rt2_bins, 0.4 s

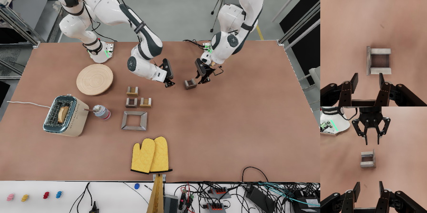R 353 104 170, -18 63 -75, 97 25 -2, 44. L 305 309 101, 6 -26 -96, -97 -26 1, 48. Camera 828 28 931, -35 -1 -94, 0 100 -1

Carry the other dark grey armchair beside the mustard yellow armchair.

0 117 159 112 134 125 134 129 128 128 128 128 128 128 117
